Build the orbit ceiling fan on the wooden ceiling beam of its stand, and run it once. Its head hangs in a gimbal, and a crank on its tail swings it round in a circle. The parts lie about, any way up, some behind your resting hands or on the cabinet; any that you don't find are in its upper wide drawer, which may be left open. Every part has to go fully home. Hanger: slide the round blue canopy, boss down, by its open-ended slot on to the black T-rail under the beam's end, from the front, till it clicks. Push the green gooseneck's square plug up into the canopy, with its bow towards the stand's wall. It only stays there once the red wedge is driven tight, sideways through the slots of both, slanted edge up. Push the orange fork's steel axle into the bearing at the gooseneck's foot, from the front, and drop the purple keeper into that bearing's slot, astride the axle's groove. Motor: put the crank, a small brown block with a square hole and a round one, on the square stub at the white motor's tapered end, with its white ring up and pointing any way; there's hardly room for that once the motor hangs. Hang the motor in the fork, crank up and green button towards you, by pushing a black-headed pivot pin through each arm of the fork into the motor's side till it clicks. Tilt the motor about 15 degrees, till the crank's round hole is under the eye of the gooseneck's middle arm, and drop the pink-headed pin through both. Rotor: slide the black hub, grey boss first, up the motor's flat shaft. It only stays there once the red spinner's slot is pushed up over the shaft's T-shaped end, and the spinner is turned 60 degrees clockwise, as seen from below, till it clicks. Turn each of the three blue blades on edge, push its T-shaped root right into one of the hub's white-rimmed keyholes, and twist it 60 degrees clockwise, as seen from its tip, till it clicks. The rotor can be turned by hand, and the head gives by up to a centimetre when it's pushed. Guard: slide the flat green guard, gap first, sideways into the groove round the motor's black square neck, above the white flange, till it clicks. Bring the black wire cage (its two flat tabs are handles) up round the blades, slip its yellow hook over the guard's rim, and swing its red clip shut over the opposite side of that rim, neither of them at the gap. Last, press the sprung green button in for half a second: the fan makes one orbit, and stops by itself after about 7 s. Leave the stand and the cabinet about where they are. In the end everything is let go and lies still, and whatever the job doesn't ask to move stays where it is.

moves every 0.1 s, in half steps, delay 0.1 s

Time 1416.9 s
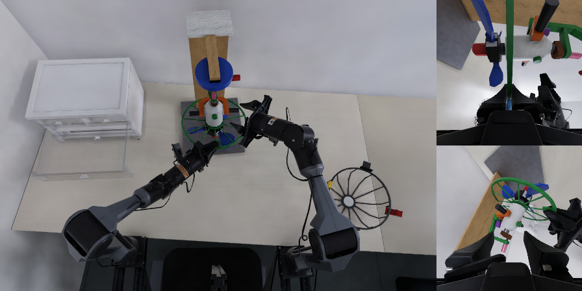C568 R516686351439557555452530417059 L501710337573513568499402519005

L497500514
L497500512
L497502512
L497500512
L497500512
L497500512
L497500512
L497502512
L497500512
L497500512
L498498504496496502497
L500496498494498502497
L502494494492498502497
L500496494494498502497
L499494490492498500497
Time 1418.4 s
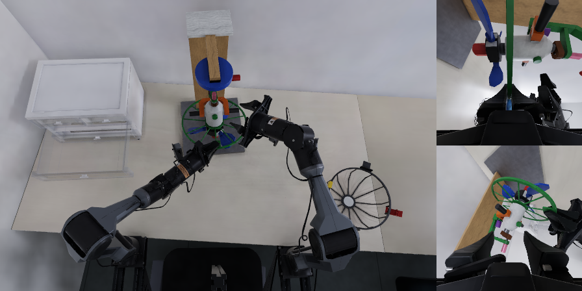C568 R516686351439557555452530417059 L501709337572514568500402521005

L499494486492498500497
L499492482490498501497
L499492484492498500497
L501494488
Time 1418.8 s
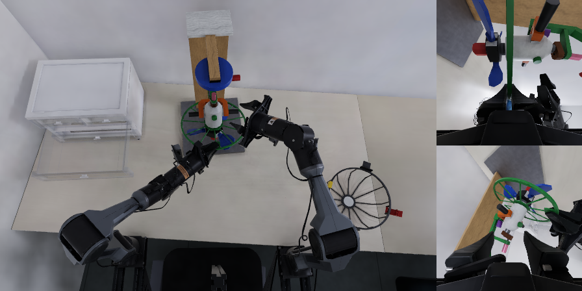C568 R516686351439557555452530417059 L501708335571517568499403524005

L501496492
L502496494
L502498494
L501498492
L501496492
L500498494
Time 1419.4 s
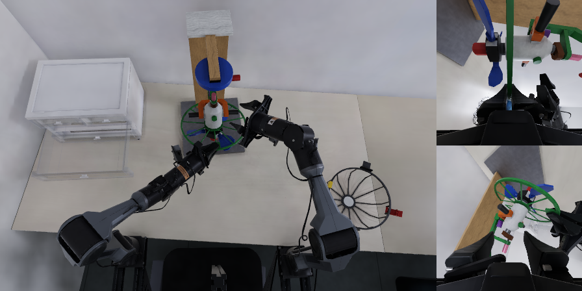C568 R516686351439557555452530417059 L501708335571517568499403525005

L500498494
L500498494
L500498494
L500498494
L502498494
L502498494
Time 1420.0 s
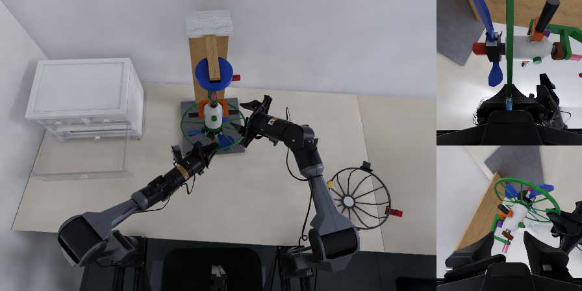C568 R516686351439557555452530417059 L501708335571517568499403525005

R525518508503500488473 L502498494498502500516
R549536515505500478473 L502498494498502500516
R563548518506500470486 L502498494498500500511
R571552516506498466500 L500496496
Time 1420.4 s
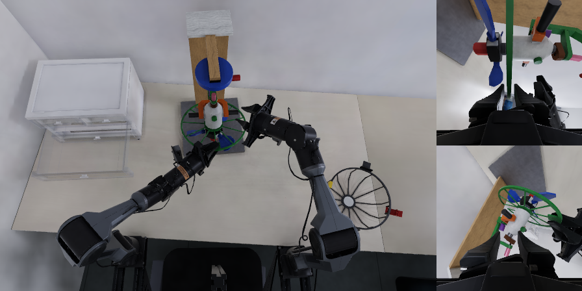C568 R522690353445561557454535418032 L501708335571518568499404526019

R573552513504498464500 L500496496
R573552513502496464500 L502496496
R575552509502496464500 L496494492
R577556507500494464500 L489492489
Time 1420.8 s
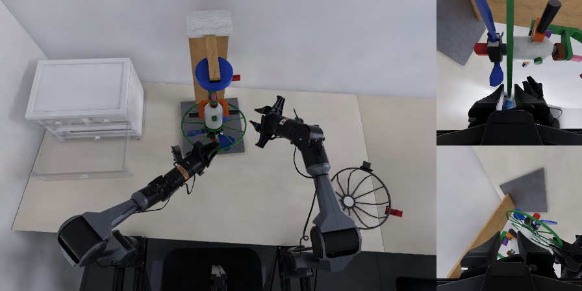C568 R533696355455568558461544419032 L501708335571518568499404527019

R576560505498494464500 L485494485
R578556503496494464500 L479500477
R578556499494494464500 L474504474
R578558497494494464500 L472504472
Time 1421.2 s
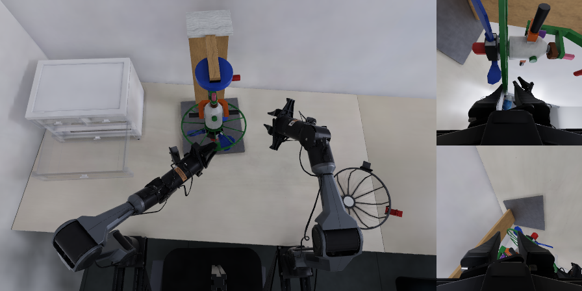C568 R546703356468575558471550419032 L499706333571516568498403525019

R580558493492492464500 L470502468
R582556491490490465500 L468502466
R582554491490490467500 L468502466
R581554487488490467500 L477504477
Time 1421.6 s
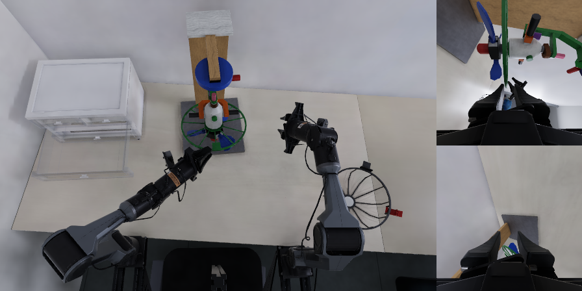C568 R559710354480581555483552416032 L494705328571516568498403525019

R581554481486490467500 L487508487
R581552479486490467500 L494510492
R581550475484488467500 L496510494
R580550473482488467500 L496508494
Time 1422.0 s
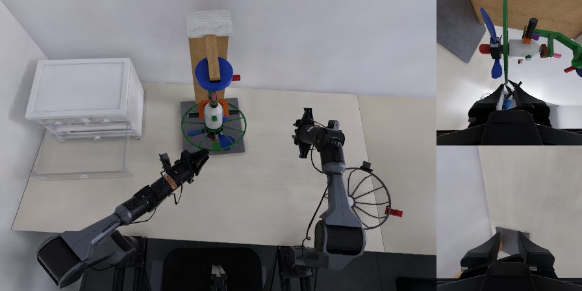C568 R572716351493586550495550413032 L492705327571516568498403525019

R580548471482488469500 L496508494
R580546467480486469500 L496506494
R580546463480486471500 L496508494
R578544461478486471500 L496508494
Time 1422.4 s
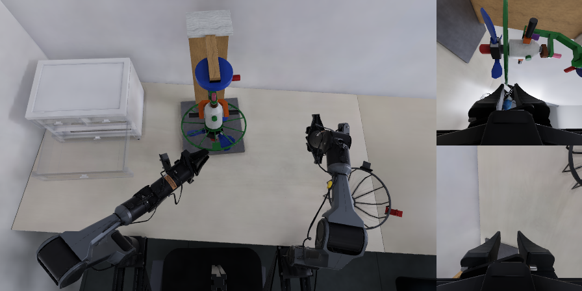C568 R587723346506591542510541409032 L492705327571516568498403525019

R576542459476486471500 L496508494
R575540457476486473500 L498508494
R573538455474486474500 L496508494
R573538449472484476500 L496508494
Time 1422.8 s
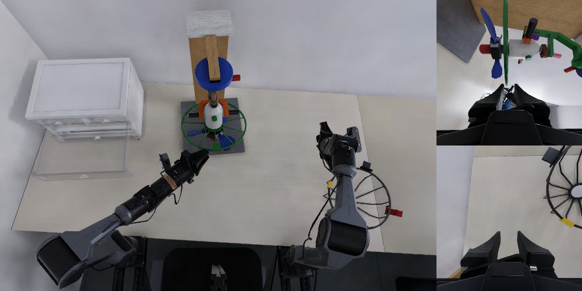C568 R598727340516593534519531407032 L492705327571516568498403525019

R571536447473484478500 L498508494
R565534450473486480500 L498506494
R546526465479488485500 L496508494
R536522470481490487500 L498508494
